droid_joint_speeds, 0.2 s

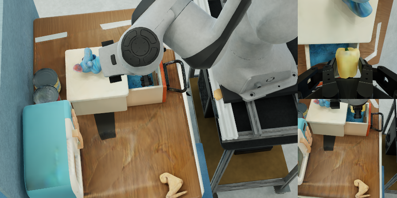R joints -4 -18 17 -173 -35 140 -6, 262 -20 110, -7 -47 -88, 7 -88 47, 43. Camera 336 564 1039, -7 -45 -89, -99 16 0

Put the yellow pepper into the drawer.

[-0.08, 0.12, 0.03, 0.01, -0.16, 0.09, 0.14, 0.96]
